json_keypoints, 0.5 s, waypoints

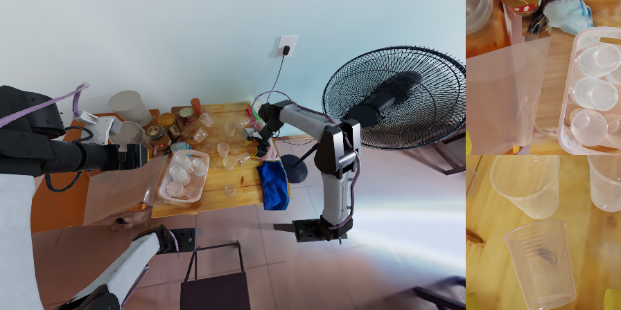R 359 -47 86, -33 62 -71, 94 30 -18, 73. L 239 363 288, 46 -1 -89, -1 -100 1, 93. Camera 46 73 638, 46 -6 -89, -6 -100 3
{"right": {"points": [398.8, -121.1, 171.5, 315.0, -61.0, 94.5, 402.3, -32.8, 77.9]}, "left": {"points": [183.3, 364.3, 394.2, 238.2, 306.1, 288.3, 238.9, 419.6, 287.0]}}

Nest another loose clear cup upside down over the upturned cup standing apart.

{"right": {"points": [388.4, -100.3, 118.0, 302.5, -41.7, 41.9, 389.5, -12.2, 24.1]}, "left": {"points": [183.5, 364.0, 394.2, 238.2, 305.8, 288.0, 238.8, 419.8, 287.0]}}
